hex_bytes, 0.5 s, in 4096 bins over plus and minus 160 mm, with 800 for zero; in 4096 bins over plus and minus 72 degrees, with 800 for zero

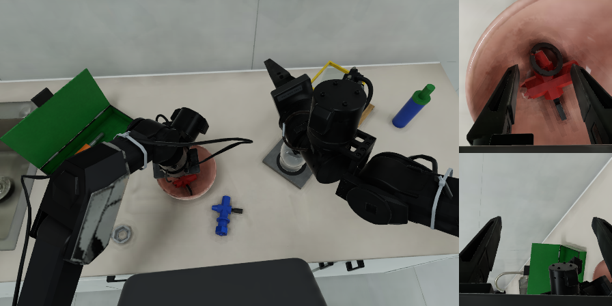R 80 389 338, -28 25 93, 37 92 -14, 76. L -123 673 307, -4 97 23, 99 0 15, 46. Camera 722, 0 88 47, 100 0 0

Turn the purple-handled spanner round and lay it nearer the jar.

80080080080080080045282367A45D84680D70F8E1
